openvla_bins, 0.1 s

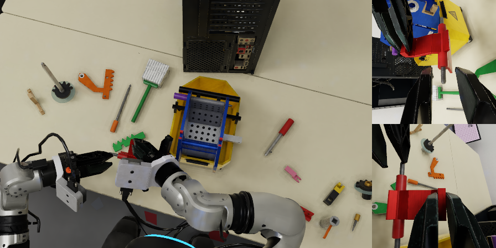R -99 41 787, -61 -48 63, 25 -87 -42, 8. L -162 75 808, 89 -17 42, -20 68 71, 24. Camera 942, 0 -32 -95

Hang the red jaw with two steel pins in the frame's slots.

128 128 128 128 128 128 0 126 129 127 128 128 128 75
